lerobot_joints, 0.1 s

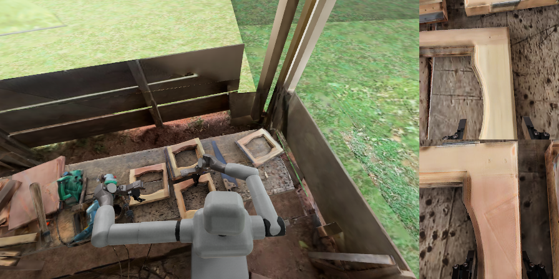R joints 78 -7 -107 -52 46 27 52, 382 180 22, -21 40 -89, 96 27 -10, 56. L joints -10 99 44 -72 -43 -30 -71, 284 521 91, 10 -52 -85, -98 -18 -1, 70. Camera -120 44 1337, 56 -1 -83, -4 -100 -2
{"right_j1.pos": 77.6, "right_j2.pos": -6.6, "right_j3.pos": -107.4, "right_j4.pos": -52.4, "right_j5.pos": 45.9, "right_j6.pos": 27.0, "right_j7.pos": 52.0, "right_grip.pos": 80, "left_j1.pos": -10.1, "left_j2.pos": 99.1, "left_j3.pos": 44.0, "left_j4.pos": -71.9, "left_j5.pos": -43.4, "left_j6.pos": -29.8, "left_j7.pos": -71.4, "left_grip.pos": 100}

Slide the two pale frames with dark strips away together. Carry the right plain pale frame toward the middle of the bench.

{"right_j1.pos": 77.3, "right_j2.pos": -6.3, "right_j3.pos": -107.2, "right_j4.pos": -52.9, "right_j5.pos": 45.9, "right_j6.pos": 26.9, "right_j7.pos": 51.6, "right_grip.pos": 99, "left_j1.pos": -10.1, "left_j2.pos": 99.1, "left_j3.pos": 44.0, "left_j4.pos": -71.9, "left_j5.pos": -43.5, "left_j6.pos": -29.8, "left_j7.pos": -71.4, "left_grip.pos": 100}
